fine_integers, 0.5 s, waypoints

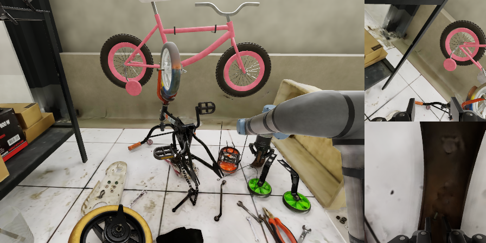R 640 -580 35, 3 0 -100, -62 -79 -2, 17. L 444 283 736, 84 4 -55, 38 -76 52, 48. Camera -127 -11 705, 88 -15 -45, -17 -99 0
64031,-57960,3533,-29574,10184,-385,1726,44423,28277,73626,23666,8915,13035,4821

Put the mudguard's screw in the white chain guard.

64184,-58000,1613,-29573,10175,-418,1735,44420,28281,73628,23668,8911,13030,4821
